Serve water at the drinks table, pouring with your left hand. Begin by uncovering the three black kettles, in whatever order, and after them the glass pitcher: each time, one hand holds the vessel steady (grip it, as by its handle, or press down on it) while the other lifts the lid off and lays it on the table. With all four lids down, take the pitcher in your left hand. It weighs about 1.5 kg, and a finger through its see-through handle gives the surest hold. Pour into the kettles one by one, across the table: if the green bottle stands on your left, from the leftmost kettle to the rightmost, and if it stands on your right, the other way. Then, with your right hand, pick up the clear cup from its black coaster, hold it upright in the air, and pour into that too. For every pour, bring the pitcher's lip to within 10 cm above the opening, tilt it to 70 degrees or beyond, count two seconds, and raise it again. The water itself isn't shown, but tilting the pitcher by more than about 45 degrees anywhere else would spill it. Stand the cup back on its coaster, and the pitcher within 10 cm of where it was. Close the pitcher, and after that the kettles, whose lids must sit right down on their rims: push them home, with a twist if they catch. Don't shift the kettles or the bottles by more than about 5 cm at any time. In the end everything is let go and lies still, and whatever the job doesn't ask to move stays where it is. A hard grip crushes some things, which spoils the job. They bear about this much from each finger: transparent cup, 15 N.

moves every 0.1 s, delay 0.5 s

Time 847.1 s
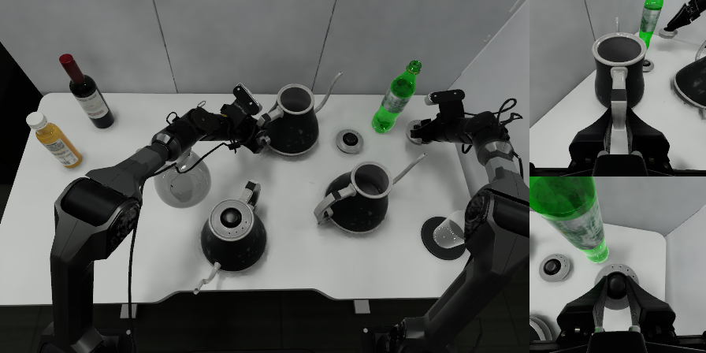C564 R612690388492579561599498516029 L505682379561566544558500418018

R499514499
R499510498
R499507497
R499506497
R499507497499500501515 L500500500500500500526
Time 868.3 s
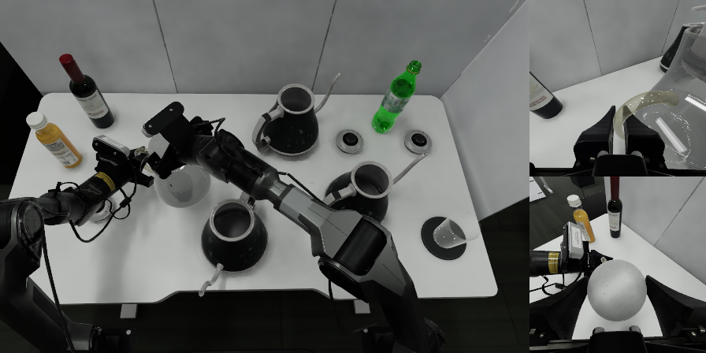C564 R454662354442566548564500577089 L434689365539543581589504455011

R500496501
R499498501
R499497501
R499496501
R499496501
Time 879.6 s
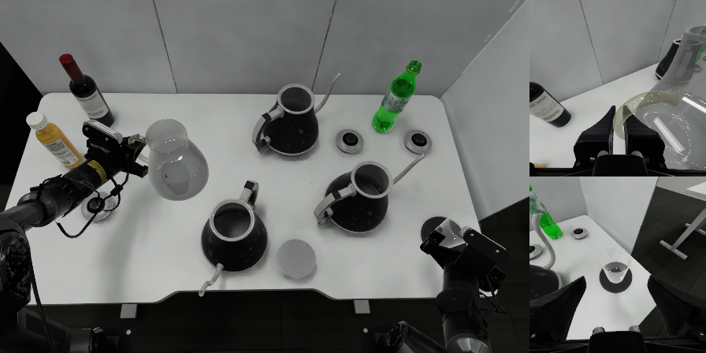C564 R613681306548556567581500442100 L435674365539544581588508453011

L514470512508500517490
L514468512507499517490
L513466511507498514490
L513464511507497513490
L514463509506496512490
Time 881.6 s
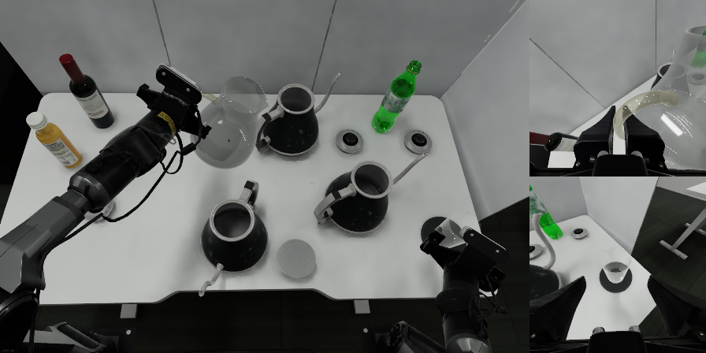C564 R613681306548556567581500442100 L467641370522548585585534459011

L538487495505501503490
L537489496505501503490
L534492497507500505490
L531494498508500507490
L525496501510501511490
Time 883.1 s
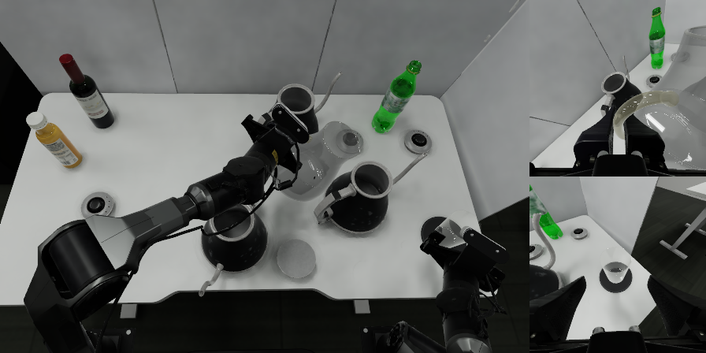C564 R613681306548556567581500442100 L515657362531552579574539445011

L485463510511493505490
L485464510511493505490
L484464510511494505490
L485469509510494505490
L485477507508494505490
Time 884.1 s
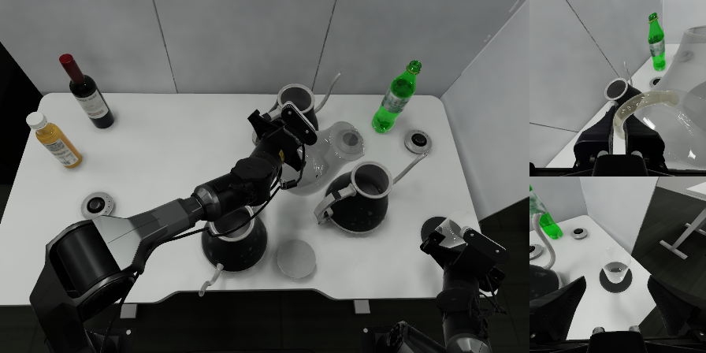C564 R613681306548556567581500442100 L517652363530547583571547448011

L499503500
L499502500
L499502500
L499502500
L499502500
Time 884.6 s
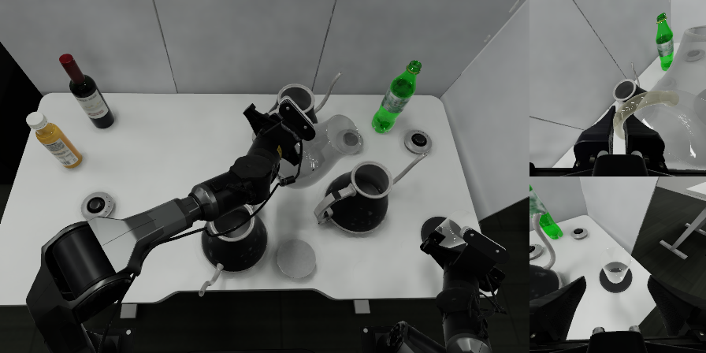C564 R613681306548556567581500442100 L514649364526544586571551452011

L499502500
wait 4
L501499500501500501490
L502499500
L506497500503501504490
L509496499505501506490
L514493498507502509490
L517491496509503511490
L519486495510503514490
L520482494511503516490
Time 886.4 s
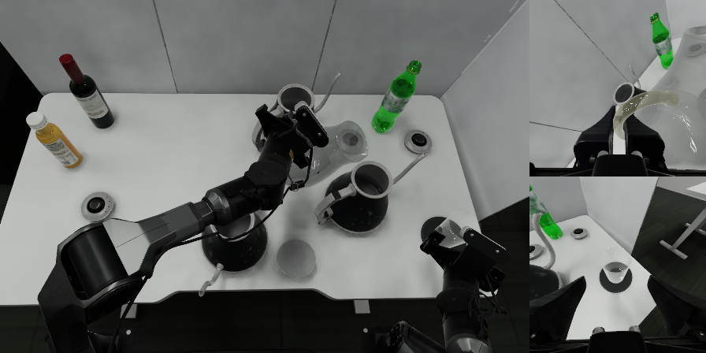C564 R613681306548556567581500442100 L519648363523541588564562454011

L507476496516500524490
L508476496516500525490
L509476496517501525490
L509477496516501524490
L508479496516501523490
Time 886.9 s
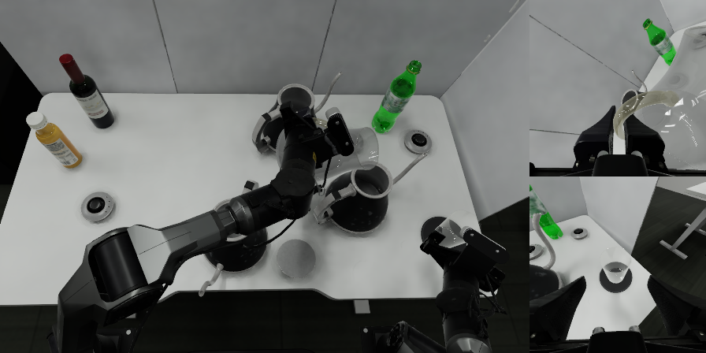C564 R613681306548556567581500442100 L526640360517534593550578462011

L506481497514500522490
L505483498513500520490
L502486499512499518490
L501487499511499517490
L499489499510499515490
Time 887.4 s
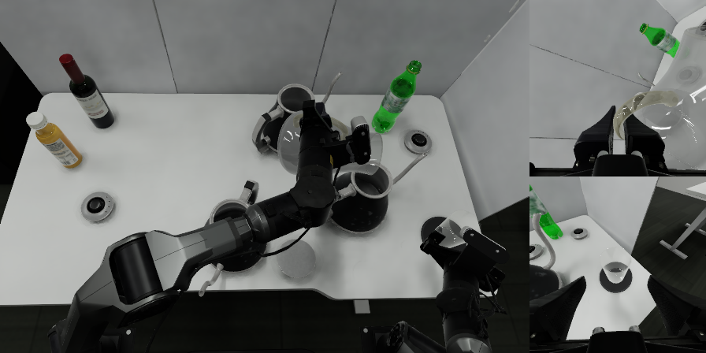C564 R613681306548556567581500442100 L531635359514525596534590471011

L498490500509499514490
L497490500509499513490
L497490500509499513490
L497490500508499513490
L497491500508499513490
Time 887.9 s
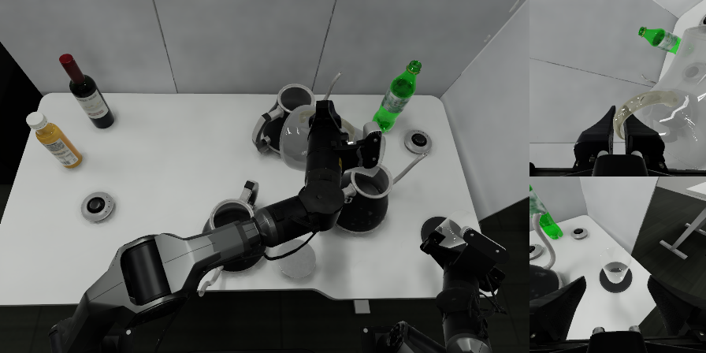C564 R613681306548556567581500442100 L534632358515520597524594477011

L497492500507499512490
L497494500506499509490
L498496500504499506490
L499499500502499504490
hold
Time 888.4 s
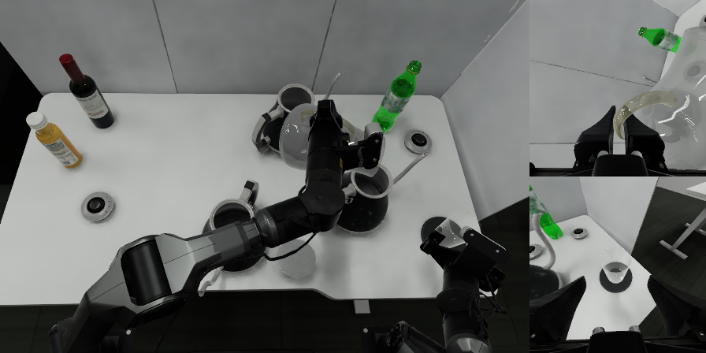C564 R613681306548556567581500442100 L534631358514518597521595479011

L501502500
hold
hold
L500498500
L499497500
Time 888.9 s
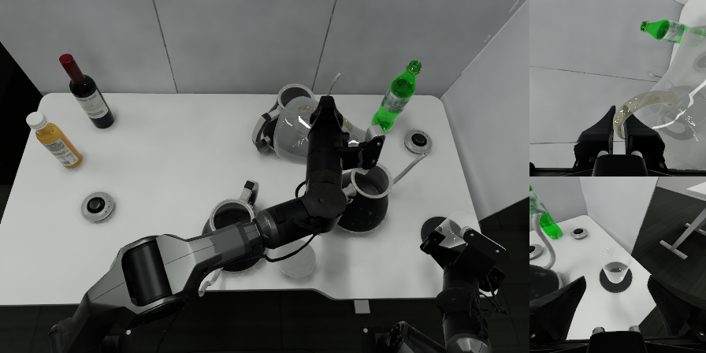C564 R613681306548556567581500442100 L533629358512514598513598485011

L499498500
hold
hold
hold
hold
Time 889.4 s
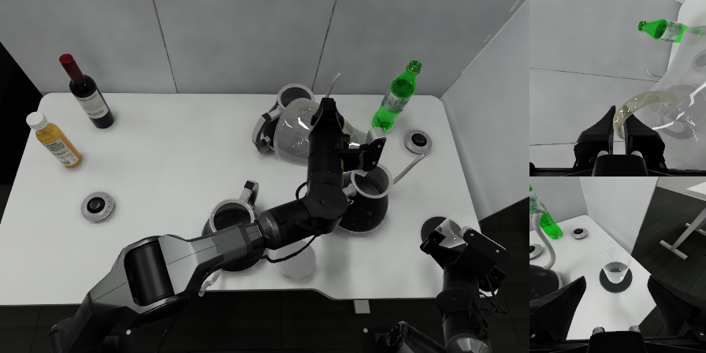C564 R613681306548556567581500442100 L534630358512514598512598485011

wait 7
L499500501499500499490
L498501501499500498490
L496503501497500495490
L494505502496499493490
L491509504494499491490
L490512506493498489490
L488516507490498486490
L488519508489499483490
L489520508488500481490
L490521508487500480490
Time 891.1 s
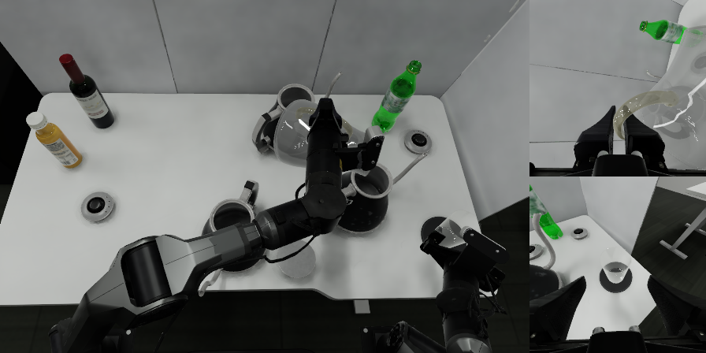C564 R613681306548556567581500442100 L533630357512515598515597483011

L492522507487501479490
L493522506487502478490
L493523506487502477490
L493522506487502476490
L491521506486501475490
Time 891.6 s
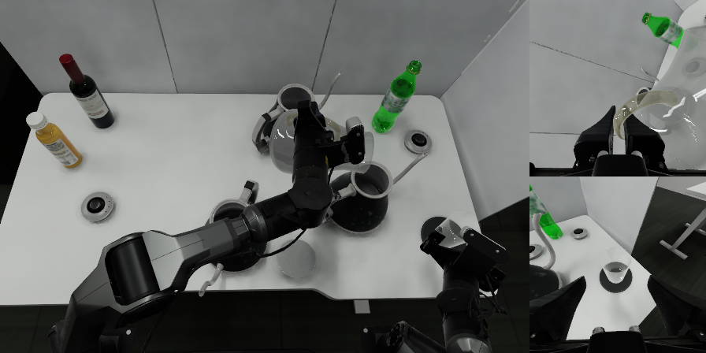C564 R613681306548556567581500442100 L527636359510525596532591473011

L488521506486500474490
L487520505485498474490
L486521505485497475490
L488515503486496476490
L490512502487496477490
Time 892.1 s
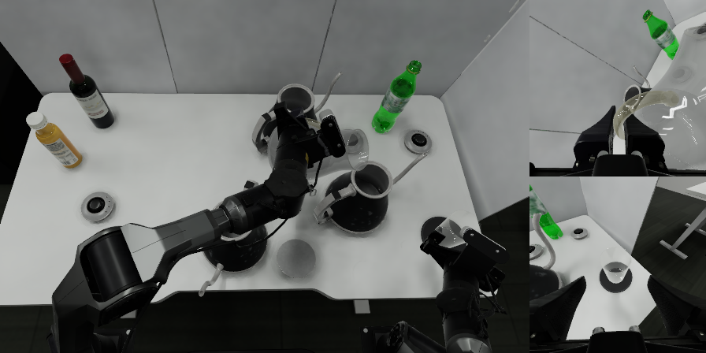C564 R613681306548556567581500442100 L522643362517534593547580462011

L492501500488496477490
L493493499488497476490
L492482497489496474490
L492475496489496473490
L489471496489496473490
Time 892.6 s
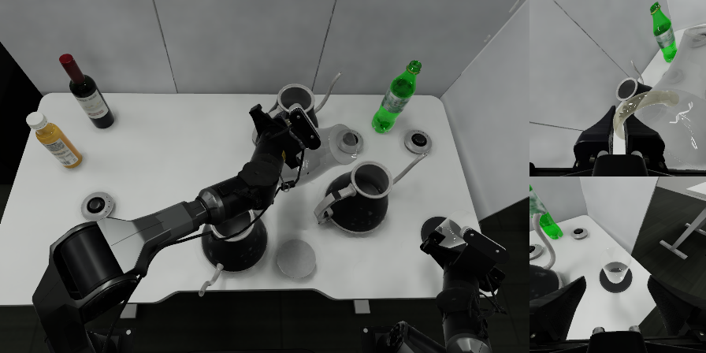C564 R613681306548556567581500442100 L514650364522542588562564454011

L488470496488496473490
L484470501490495476490
L481470505492495479490
L477471511494493481490
L475473514496492483490
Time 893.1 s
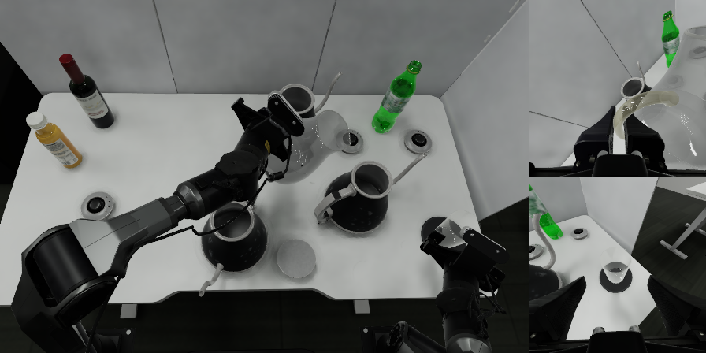C564 R613681306548556567581500442100 L508644365525543587571553454011

L473476518496490481490
L474478520497489480490
L477480521498489478490
L478481521499489477490
L480484522500490478490
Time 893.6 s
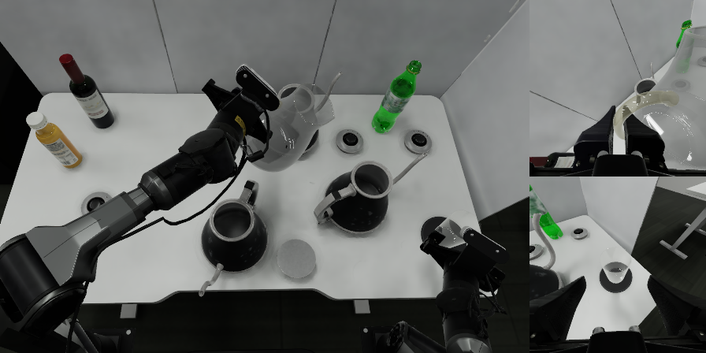C564 R613681306548556567581500442100 L495633367520545587578547458011

L481488524501490479490
L484494525501492483490
L488500525501494485490
L494505524501498491490
L499508523501501495490
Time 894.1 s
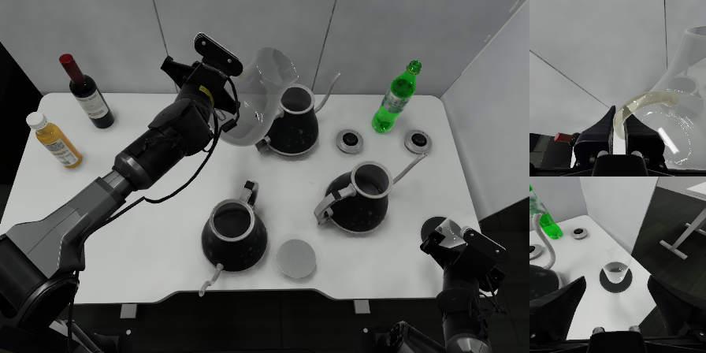C564 R613681306548556567581500442100 L476626375502545589585546474011

L504511523502503497490
L506512524502504497490
L510518529503505494490
L513524533503505493490
L520528535504507490490
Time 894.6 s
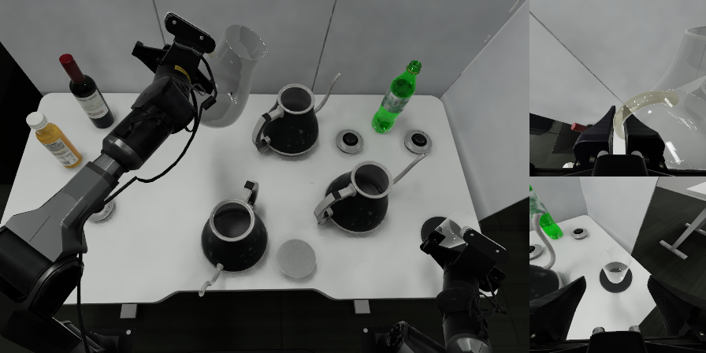C564 R613681306548556567581500442100 L462626383488545588586550486011

L525531535504509489490
L529528531504510486490
L531524526505510484490
L530516520505509482490
L527510516504508481490
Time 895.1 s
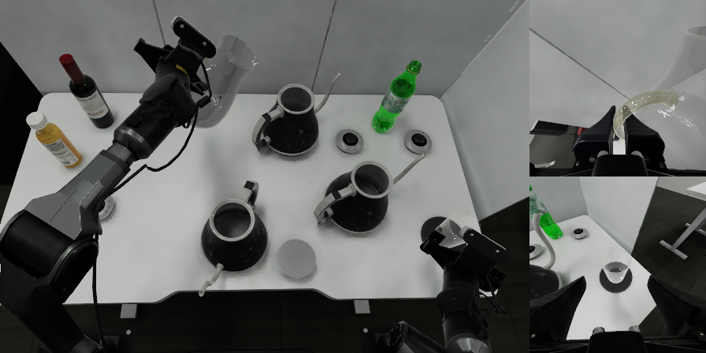C564 R613681306548556567581500442100 L458634390482545587576562483011

L523505511503506481490
L519503508502504481490
L515501506502503482490
L513499505501502483490
L512498504501502483490
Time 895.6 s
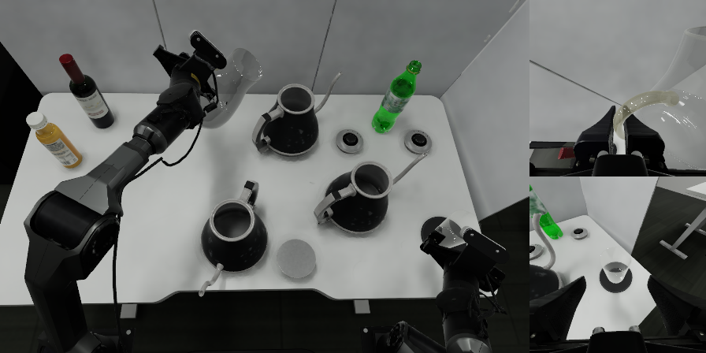C564 R613681306548556567581500442100 L463647400489543589573565478011

L511499503500501483490
L511499503500501483490
L511499503500501483490
L511498503500501484490
L510497502501501487490
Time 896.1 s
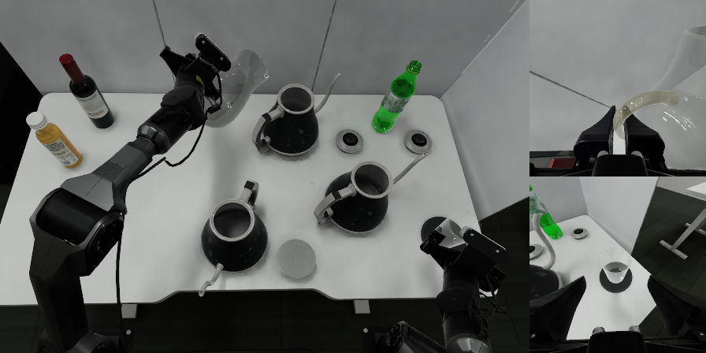C564 R613681306548556567581500442100 L466649401493542590573564476011

L509496501501501491490
L506497500501501494490
L503498499
L501500499
hold
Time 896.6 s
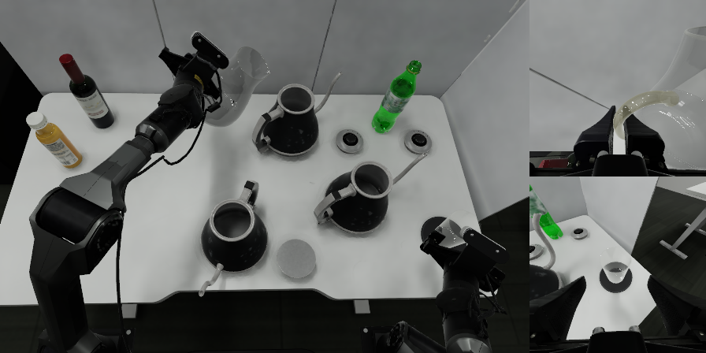C564 R613681306548556567581500442100 L466649402495543590577559476011

hold
hold
L501499499500501501490
L502498499500501502490
L504496499500502503490
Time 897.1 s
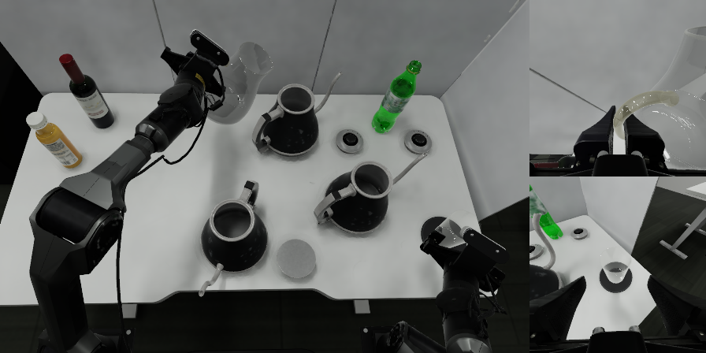C564 R613681306548556567581500442100 L468648403499542591581553476011

L507495498499503504490
L512492497499504506490
L516490496500504508490
L519489494501503510490
L520491494502502512490
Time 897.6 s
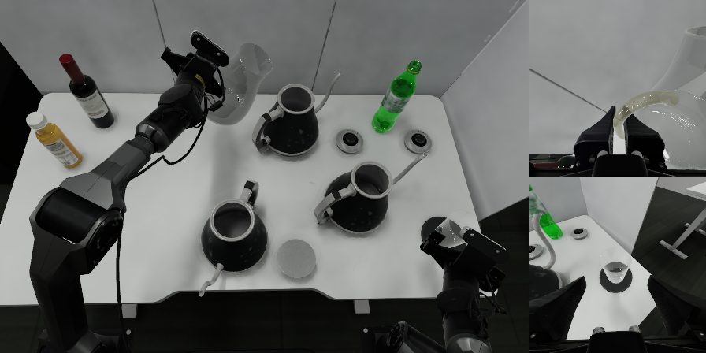C564 R613681306548556567581500442100 L468649402499542591581554476011

L519491494504500514490
L516490494506498516490
L513488494506497518490
L509486494507495520490
L506484494507494521490
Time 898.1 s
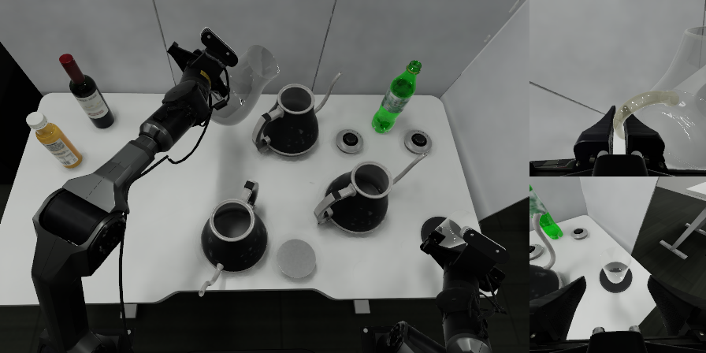C564 R613681306548556567581500442100 L473645401500542591575560472011

L504483493508494523490
L503483493508494525490
L502483493508493527490
L500483494508493528490
L499482494508493528490
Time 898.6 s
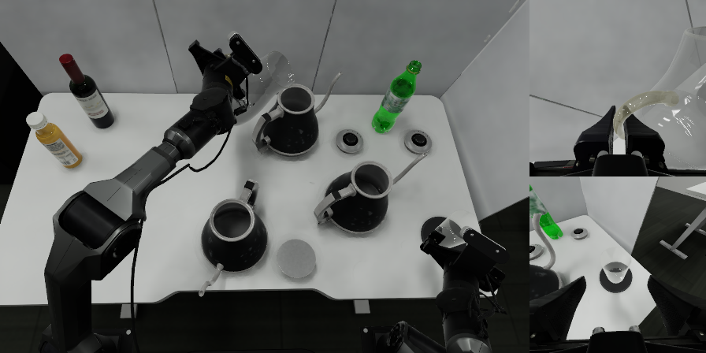C564 R613681306548556567581500442100 L481641398494535593564573477011

L498483495508493528490
L497483495507493527490
L496485496507493525490
L495486496506494524490
L492487496505494521490
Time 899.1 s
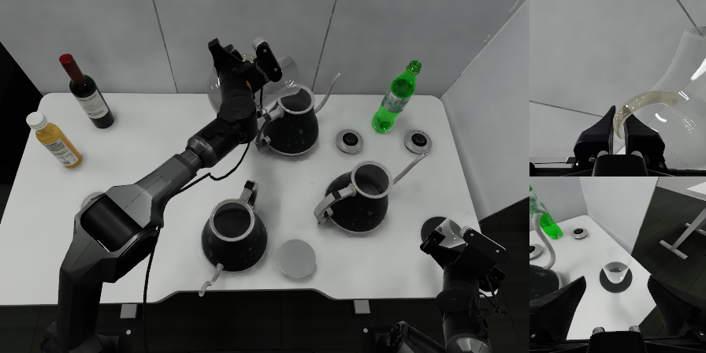C564 R613681306548556567581500442100 L487636396486525596548586484011

L491488497505493520490
L489489497504493518490
L488490497504493517490
L487491497504493516490
L487491497504493516490
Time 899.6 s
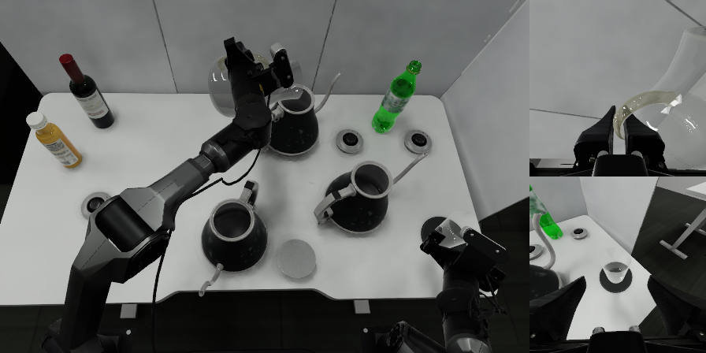C564 R613681306548556567581500442100 L491633395484517597534593489011

L487491498504493516490
L488493498503493514490
L489495499502494511490
L491496499501496507490
L495497499501498504490
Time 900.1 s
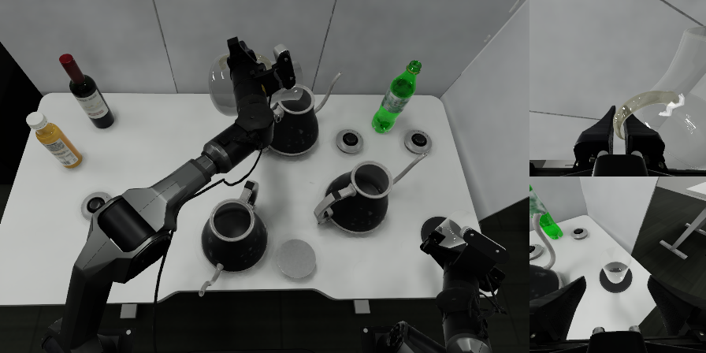C564 R613681306548556567581500442100 L492632395484516597531594490011

L498498500
hold
hold
hold
hold
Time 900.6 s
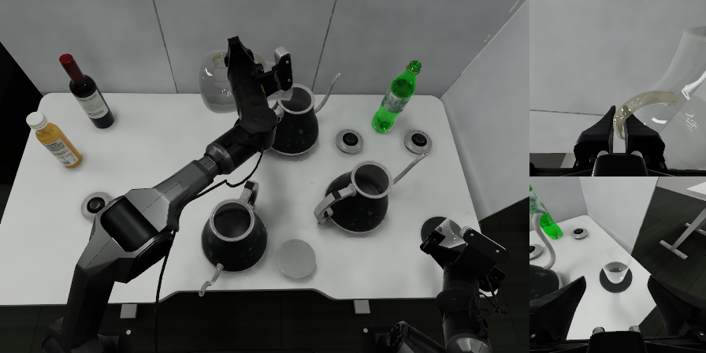C564 R613681306548556567581500442100 L490631394477511597520598493011

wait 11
L499500500500500499490
L498501501499499498490
L496503502499499495490
L494504503498499493490
L491507504497499488490
L490509506496500485490
L491512507495502482490
L493515509494503480490
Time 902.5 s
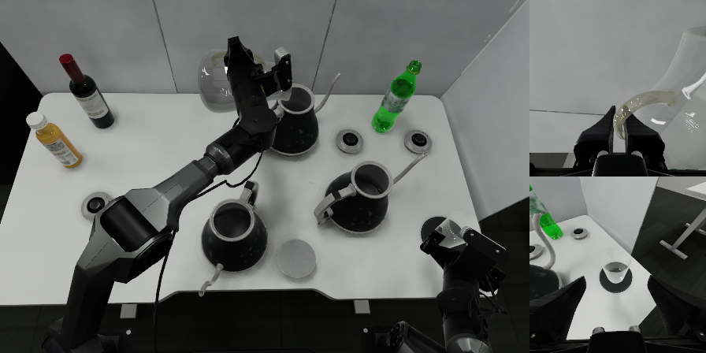C564 R613681306548556567581500442100 L489631394477511597519598494011

L494517509493503478490
L494519509493504476490
L495519508493505475490
L497519507493505474490
L498518508493505474490
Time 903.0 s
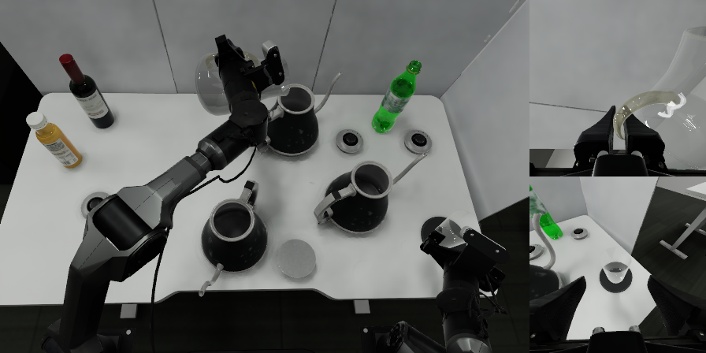C564 R613681306548556567581500442100 L485632395476516596530595491011

L499517508493506473490
L498516509493506472490
L498516509493507472490
L498514510494507472490
L498512511495508472490
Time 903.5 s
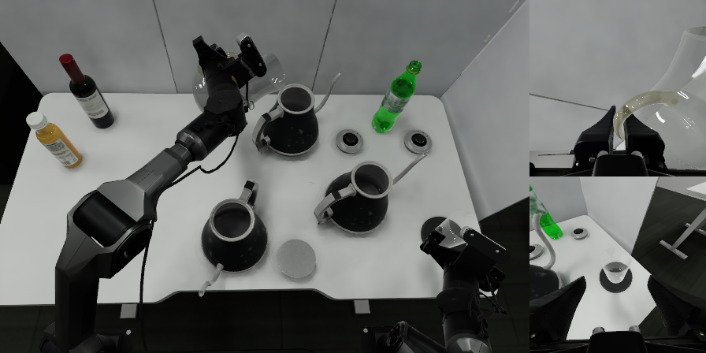C564 R613681306548556567581500442100 L477639399481531593551584482011

L499509510497507471490
L501505509499507470490
L502500506501507470490
L504495503502507470490
L504490497504506471490
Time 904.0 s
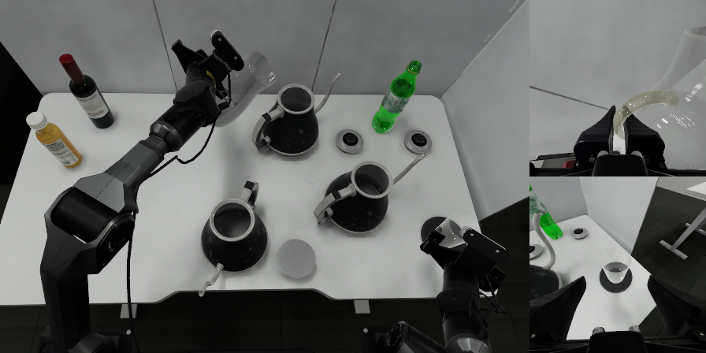C564 R613681306548556567581500442100 L469647402491543590565571473011

L503486492505505472490
L504482486505504473490
L504480482505503475490
L505478478505503476490
L507477475506502477490
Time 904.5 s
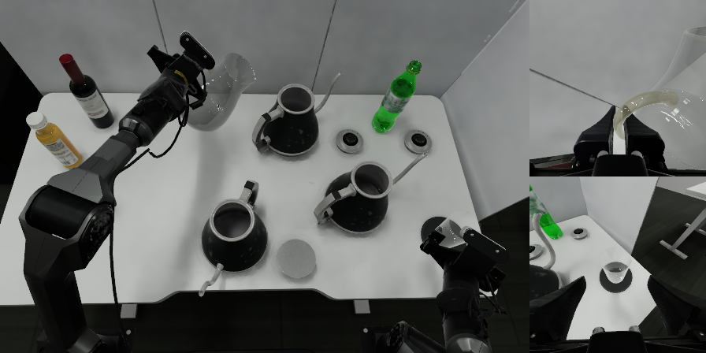C564 R613681306548556567581500442100 L458654403499550587573560466011

L509478474506502478490
L510480473505502478490
L511482471504502479490
L510486470503501479490
L509489469502500480490
